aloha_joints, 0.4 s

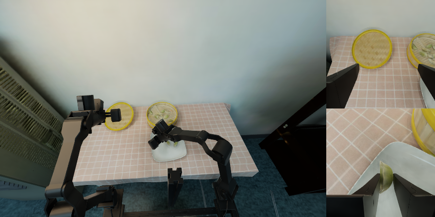R joints 44 115 72 -11 -6 6, 339 54 62, 35 48 -81, 67 -73 -14, 16. L joints 0 73 85 -53 1 0, 349 300 345, 75 -1 -66, 0 -100 2, 85. Camera -94 16 855, 67 -2 -74, -6 -100 -3
[0.007, 1.268, 1.482, -0.932, 0.014, -0.007, 0.99, 0.776, 2.011, 1.249, -0.185, -0.096, 0.105, 0.18]

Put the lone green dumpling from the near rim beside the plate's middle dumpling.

[0.007, 1.268, 1.482, -0.932, 0.014, -0.007, 0.99, 0.818, 1.912, 1.017, -0.058, -0.077, 0.144, 0.13]
